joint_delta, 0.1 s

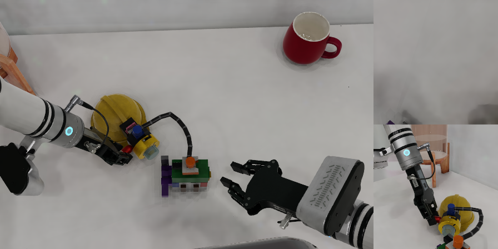R joints -5 83 -139 -110 45 8 -15, 296 -81 140, 57 64 -51, 75 -67 -1, 25. L joints -50 -101 111 39 -81 -68 228, 397 111 48, 3 -47 -88, 80 54 -26, 27. Camera 98 21 775, 43 -5 -90, -12 -99 0

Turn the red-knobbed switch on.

R500500500500500500500499 L497499499500498499495501
